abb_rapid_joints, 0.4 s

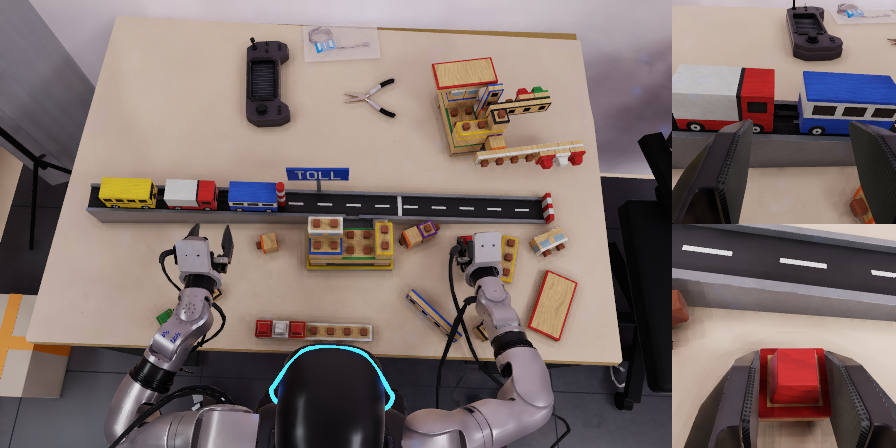R joints -37 -63 47 20 75 3 -1, 383 -260 14, 85 12 -50, 14 -99 0, 31. L joints -4 61 6 -32 -70 25 31, 332 235 144, 97 2 -26, 2 -100 0, 51. Camera 49 -6 985, 34 2 -94, 6 -100 0
T_ROB_R: MoveAbsJ [-36.9,-63.4,47.4,20.5,75.1,3.2,-1.2], vmax, fine, tool0;
T_ROB_R: g_MoveTo 31.0;
T_ROB_L: MoveAbsJ [-4.4,61.0,5.6,-31.6,-69.8,24.5,31.1], vmax, fine, tool0;
T_ROB_L: g_MoveTo 51.3;

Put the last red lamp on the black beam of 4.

T_ROB_R: MoveAbsJ [-32.2,-72.9,45.4,4.3,79.0,4.3,-6.3], vmax, fine, tool0;
T_ROB_R: g_MoveTo 0.0;
